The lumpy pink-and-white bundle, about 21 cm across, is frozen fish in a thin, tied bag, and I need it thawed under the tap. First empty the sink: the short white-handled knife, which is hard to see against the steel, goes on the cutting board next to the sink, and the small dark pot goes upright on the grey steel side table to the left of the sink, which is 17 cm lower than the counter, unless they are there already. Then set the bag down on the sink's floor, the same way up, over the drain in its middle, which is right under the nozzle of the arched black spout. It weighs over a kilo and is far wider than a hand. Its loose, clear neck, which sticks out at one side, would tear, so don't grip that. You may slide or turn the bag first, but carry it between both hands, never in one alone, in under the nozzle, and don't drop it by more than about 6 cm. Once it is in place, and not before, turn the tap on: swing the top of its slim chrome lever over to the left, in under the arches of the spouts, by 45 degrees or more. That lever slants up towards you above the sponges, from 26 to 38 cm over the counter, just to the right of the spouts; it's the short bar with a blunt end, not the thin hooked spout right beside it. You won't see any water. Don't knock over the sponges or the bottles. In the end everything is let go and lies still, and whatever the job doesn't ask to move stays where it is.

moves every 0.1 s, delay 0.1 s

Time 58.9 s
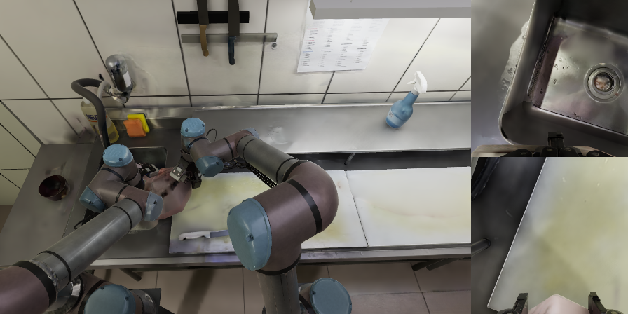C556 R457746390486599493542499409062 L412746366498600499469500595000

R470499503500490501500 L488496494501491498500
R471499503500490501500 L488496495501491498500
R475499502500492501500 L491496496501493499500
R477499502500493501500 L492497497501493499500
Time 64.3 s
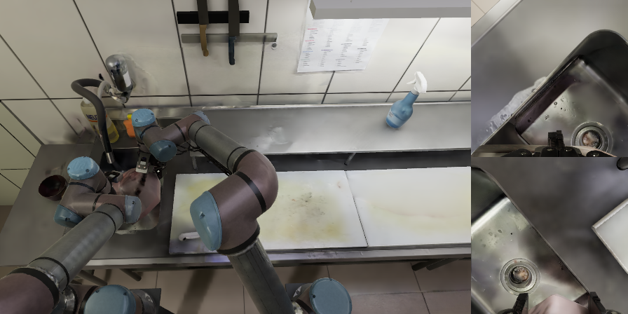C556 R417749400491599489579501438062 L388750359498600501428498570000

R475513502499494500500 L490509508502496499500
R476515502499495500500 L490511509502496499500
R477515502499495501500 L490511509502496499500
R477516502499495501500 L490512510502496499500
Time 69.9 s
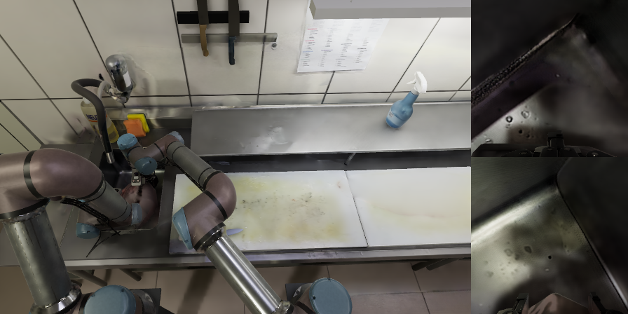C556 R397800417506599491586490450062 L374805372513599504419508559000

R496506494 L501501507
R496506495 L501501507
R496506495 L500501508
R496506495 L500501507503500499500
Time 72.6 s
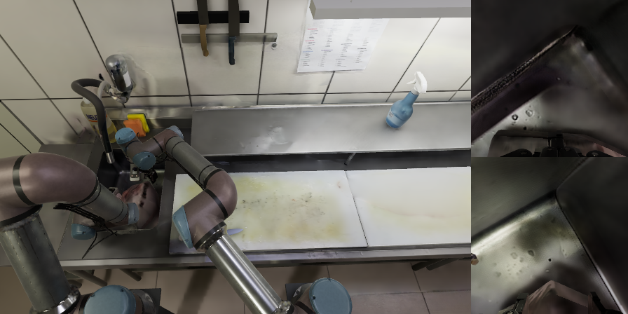C556 R398790419505600493587492451061 L374798370513599506419507558000

R499429510508498514460 L501452498
R499428511510498517490 L500451496499498501500
R500426513511497519460 L499449494
R500421515513497523465 L498445491500498502500
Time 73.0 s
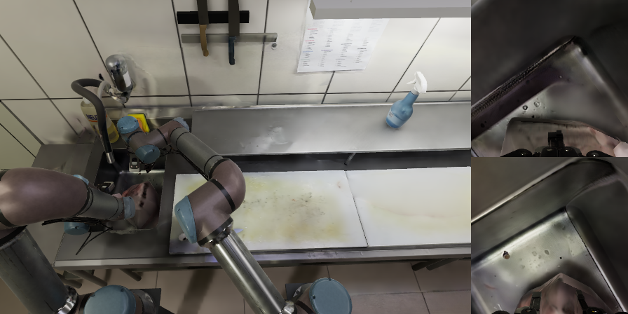C556 R397772422492600501588507452029 L374785369513599505418507557000

R500416517514496525479 L497442489500498502500
R500415517514496527479 L497443488499497502500
R501416517515496528485 L496444487499497502500
R501418517515496529495 L496445486499497502500
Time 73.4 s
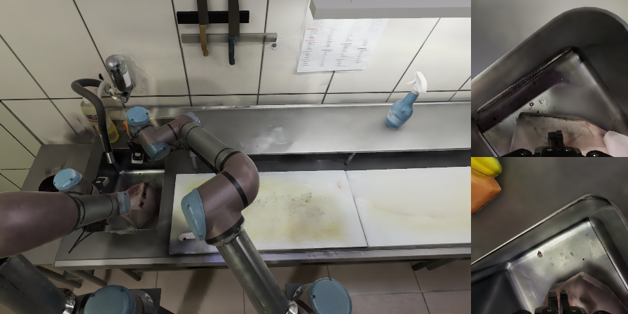C556 R397753426472596511585529457003 L373772367511599505417506556000

R501420517515496529500 L495446487499497502500
R501422516514496529500 L495447486499497502500
R501423516514496529500 L494448486499497503500
R501425516514496529500 L494449485499496503500
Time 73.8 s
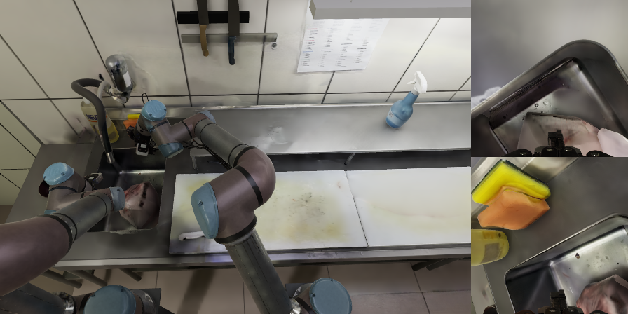C556 R397734431450584521576554464000 L372759364509599504416506554000

R501426516514496530500 L494450485500496503500
R501427515513495530500 L494451485500496503500
R501427515513495530500 L494451484499496503500
R502428515512495530500 L494452484499496503500
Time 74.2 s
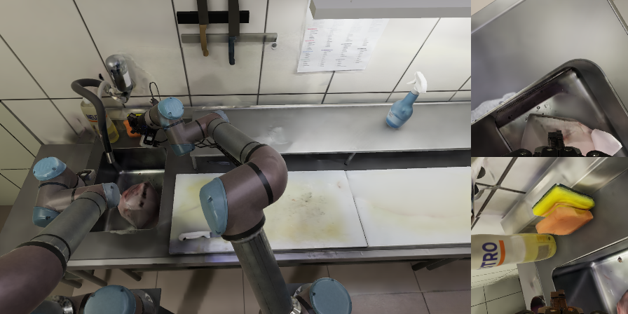C556 R397716435430566527561575474000 L371748360507600504414504551000

R502429515512495530500 L494452484499497502500
R502429515512495530500 L494453484499497502500
R502432514512495530500 L493453484499497502500
R502437514511496529500 L493454484499496503500
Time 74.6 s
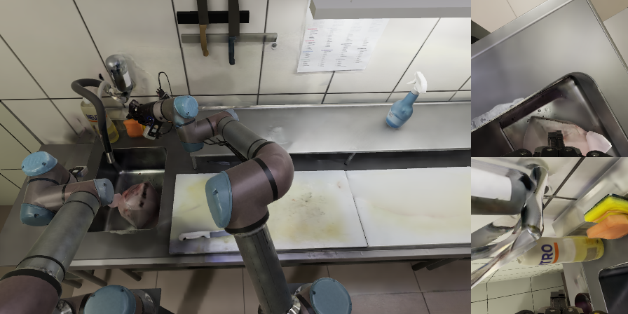C556 R397698438415544530541590484000 L370737356505600503413503549000

R502438513510496528500 L493456484499496503500
R502448511508496524500 L494462486499497502500
R502456509507496520500 L495468488499497502500
R502471506505497514500 L497478492
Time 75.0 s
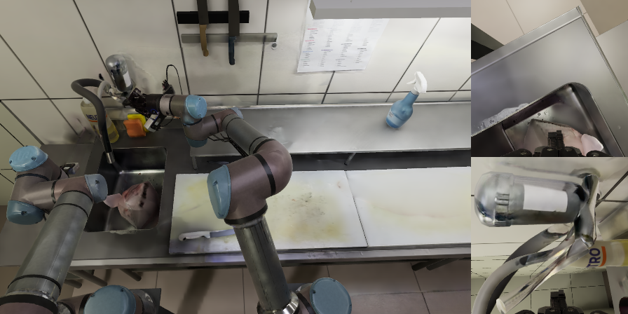C556 R398683442407520530519598494000 L369727353503600502411502546000

R501483504503498509500 L498485495
R501492502501499505500 L499491497
R500497502 L499495499
L499497499
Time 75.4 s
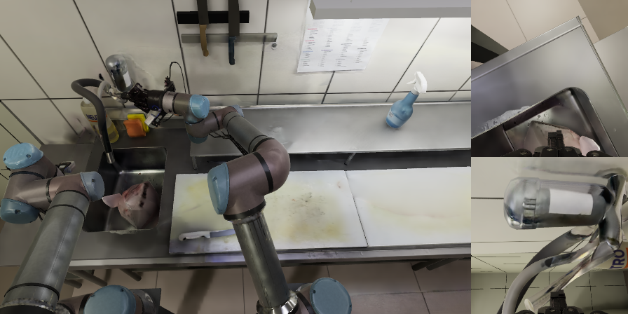C556 R398677443405510528510599497000 L368723351502600501411501545000

L499498500
L499498500
hold
hold
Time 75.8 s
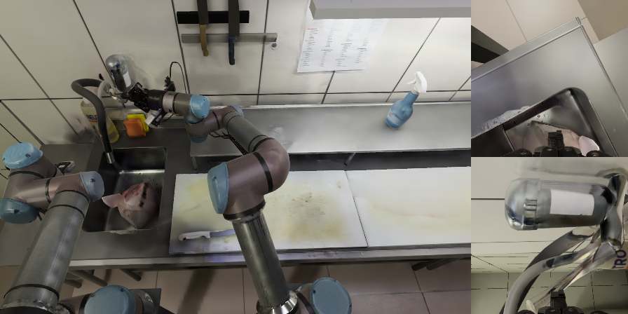C556 R398677443405510528509600497000 L368722351502600501411501545000

hold
hold
hold
R495499501 L500500500500500500540
R489498502 L501500500500500500540
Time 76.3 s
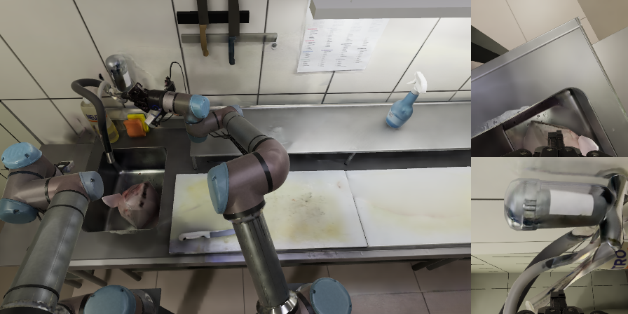C556 R398677443405510528509600497000 L368722351502600501411501545000

R483498503501500500500 L501500500500500500540
R478497503 L501500500500500500540
R480498503 L500501500500500500540
R479499502 L500501500500500500540
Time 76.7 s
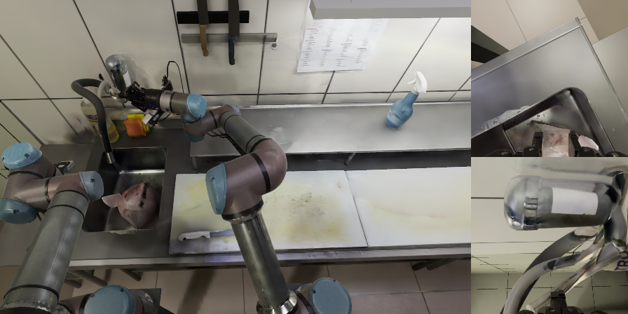C556 R395677444405510528509600497000 L368722351502600501411501545034

R479500500 L500501500500500500540
R477501499 L500501500500500500540
R480501499 L500501500500500500540
R479502499 L500501500500500500527
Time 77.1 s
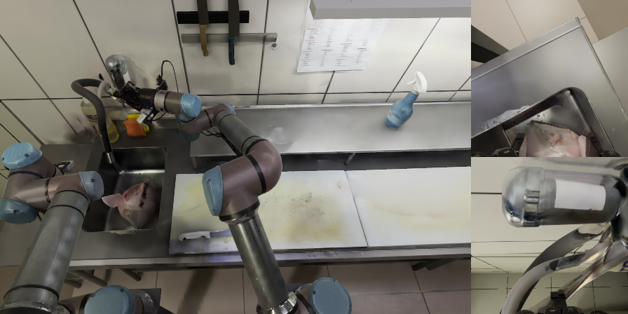C556 R390677444405510528509600498000 L368722351502600501411501545067

R479504499 L500500500500500500512
R478505499 L500500500500500500508
R481505499
R480507498
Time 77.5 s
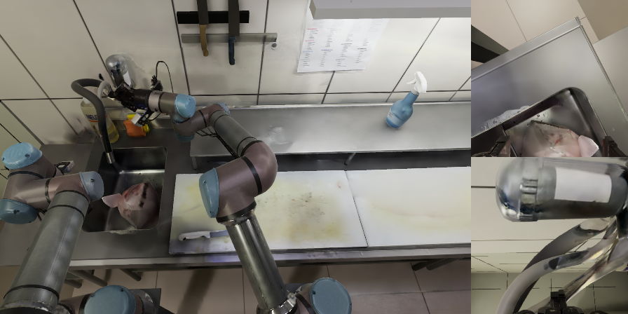C556 R385678444405510528509600498000 L368722351502600501411501545087

R480508498
R479510498
R482509498
R482511499
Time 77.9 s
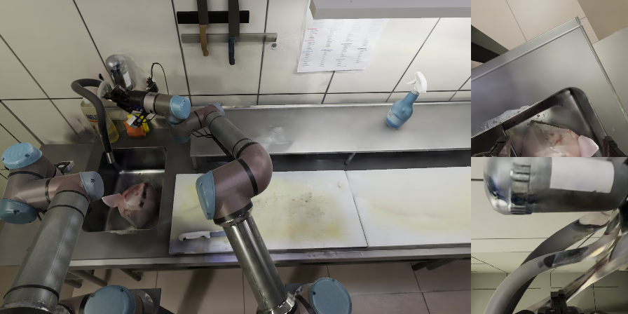C556 R381679444405510528509600498000 L368722351502600501411501545087

R483512499
R482514499
R485513499
R485515499
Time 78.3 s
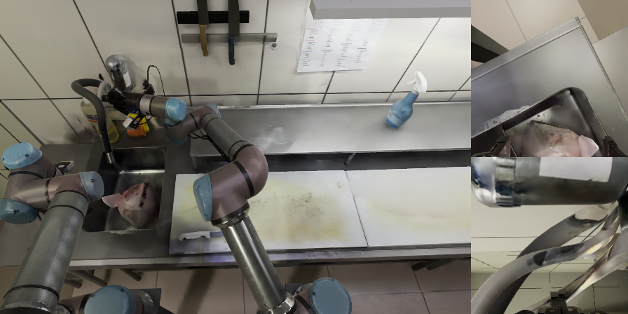C556 R377682444405510528509600498000 L368722351502600501411501545087

R485516499
R488513499
R490512499
R493510499
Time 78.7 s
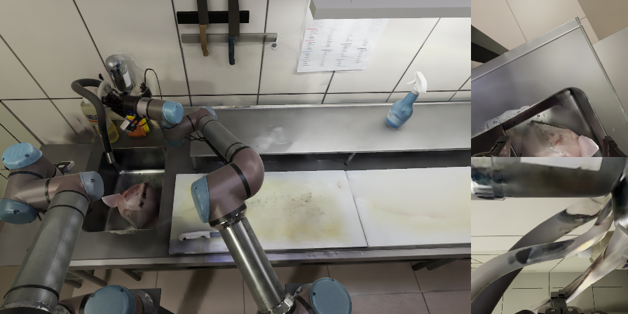C556 R373686444405510528509600498000 L368722351502600501411501545087

R500503498
R506497497
R511492496
R515487496
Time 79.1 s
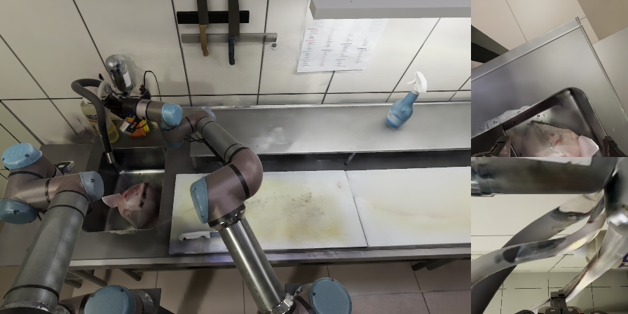C556 R373688444405510528510600497000 L368722351502600501411501545087

R518482495
R518482494
R519481494
R519481493
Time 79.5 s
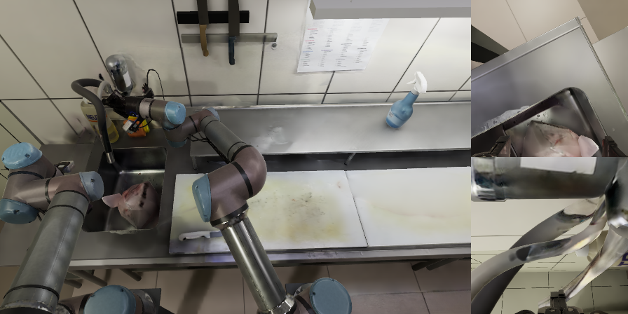C556 R376685443405510528510600497000 L368722351502600501411501545087

R519481493
R519481493
R519481493
R516484494
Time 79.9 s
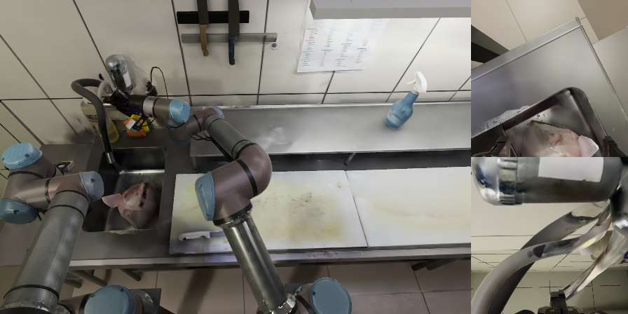C556 R381681442405510528510600497000 L368722351502600501411501545087

R515485494501500501540
R514486493501500501540
R513486493501500501540
R512486493500500501540
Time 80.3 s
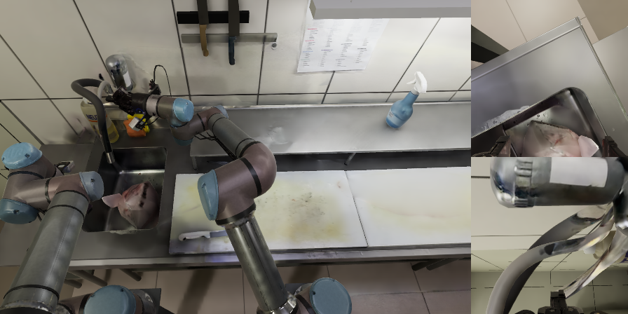C556 R385678440405510528509600498005 L368722351502600501411501545087

R512487493500500500540
R511488493500500500540
R510489494500500500540
R509489494501500500540
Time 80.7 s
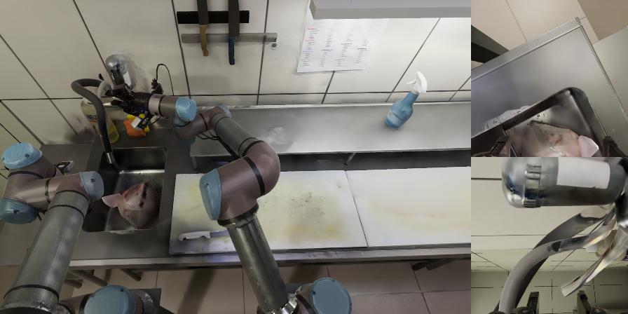C556 R387676439405509528509600497043 L368722351502600501411501545087

R508490495501500500540
R508490495501500501529
R507491496500500501514
R506492496500500501507
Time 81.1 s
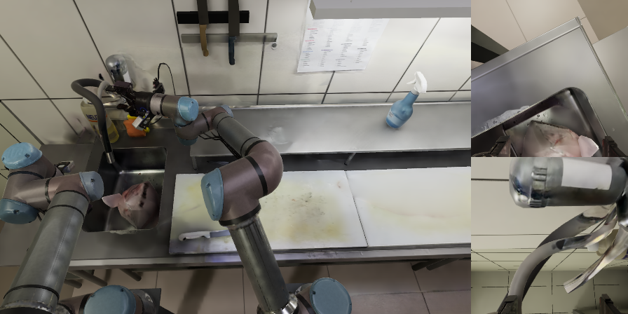C556 R389675438405509528509600498082 L368722351502600501411501545087

R506492496
R505493496
R505493496
R504493497
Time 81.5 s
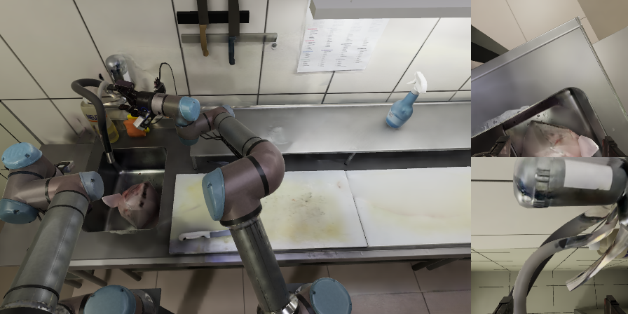C556 R390674437405509528509600497088 L368722351502600501411501545087

R504494497
R504494497
R504494497
R504494497
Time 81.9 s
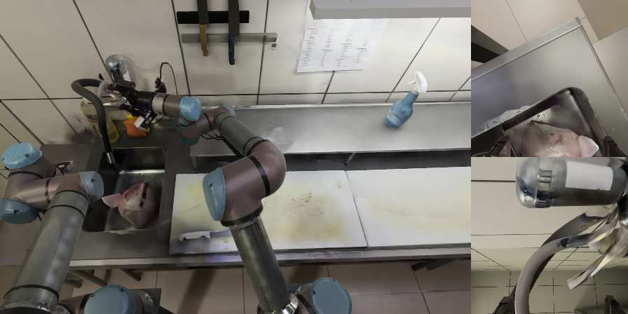C556 R391673437405509528509600497088 L368722351502600501411501545087

R504494497
R504494497
R503494497
R503494497
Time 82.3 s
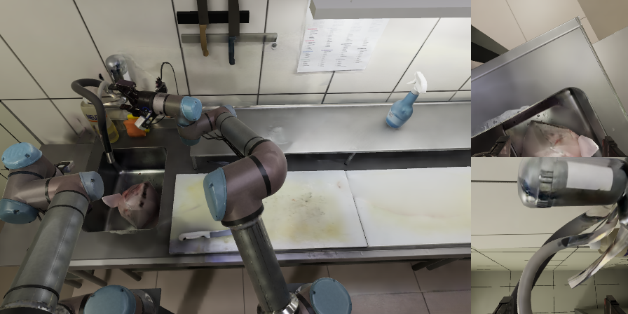C556 R392672436405509528509600497088 L368722351502600501411501545087

R503494497
R503494498
R502495498
R502495499
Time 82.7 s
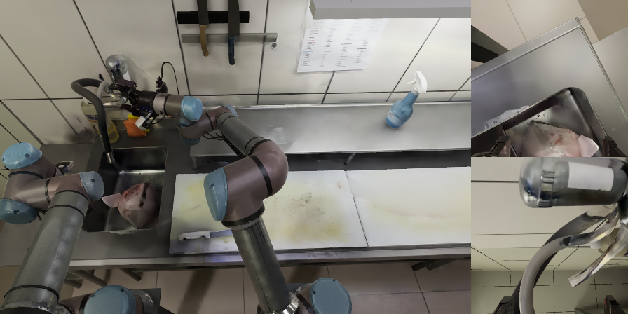C556 R393672436405509528509600497088 L368722351502600501411501545087

R501496499
R501496499
R501497499
R501497499
hold
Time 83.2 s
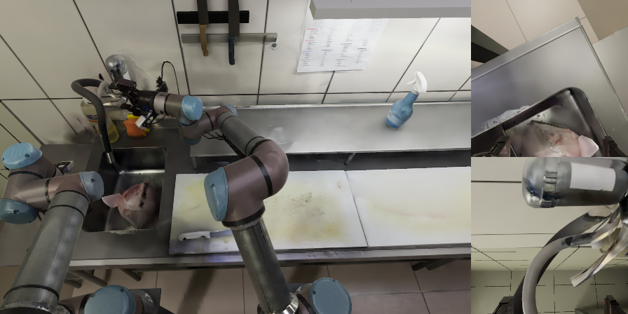C556 R393671436405509528508600497088 L368722351502600501411501545087

hold
hold
hold
hold
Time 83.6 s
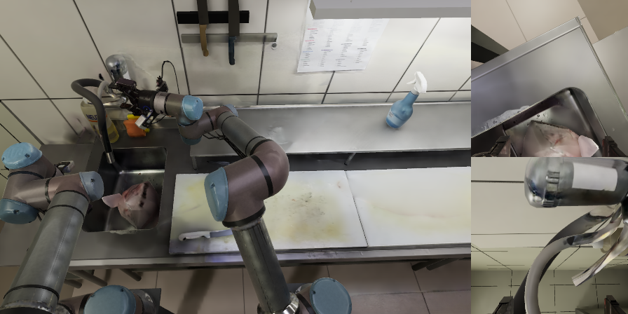C556 R393670435405509528508600498088 L368722351502600501411501545087

hold
hold
hold
hold
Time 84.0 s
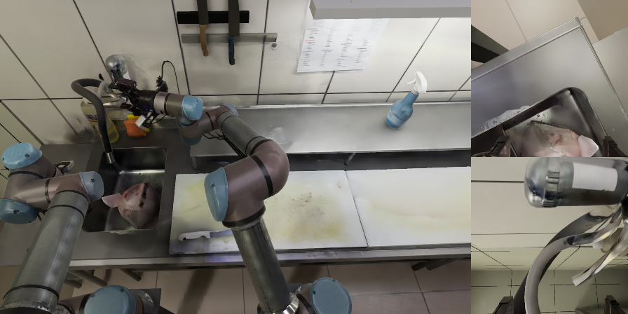C556 R393670435405509528508600498088 L368722351502600501411501545087

hold
hold
hold
hold
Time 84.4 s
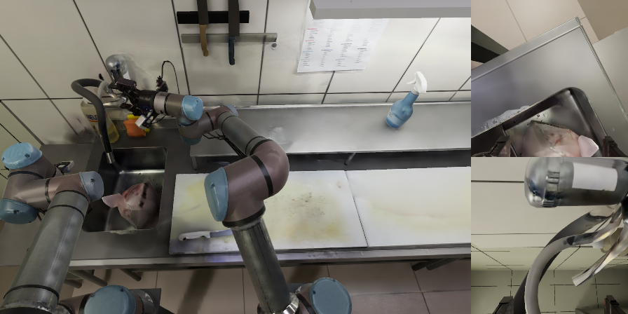C556 R393670435405509528508600498088 L368722351502600501411501545087

hold
hold
hold
hold
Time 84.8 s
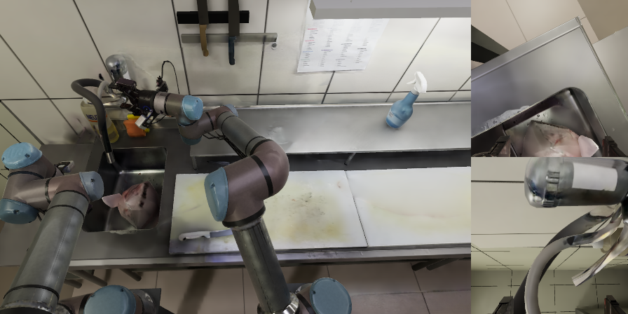C556 R393670435405509528508600498088 L368722351502600501411501545087

done
